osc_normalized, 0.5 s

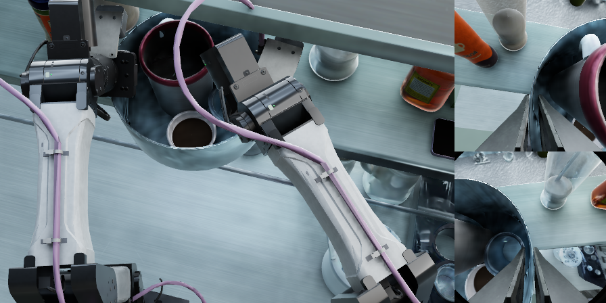R 327 29 114, 62 -1 -79, -7 -100 -4, 12. L 321 273 106, 59 3 -80, 14 -99 7, 13. Camera -106 -15 881, 39 10 -92, 24 -97 0

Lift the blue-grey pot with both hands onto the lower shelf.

[-0.013, -0.008, -0.042, -0.019, 0.049, 0.000, 1.00, -0.030, -0.009, -0.059, -0.019, 0.063, -0.001, 1.00]
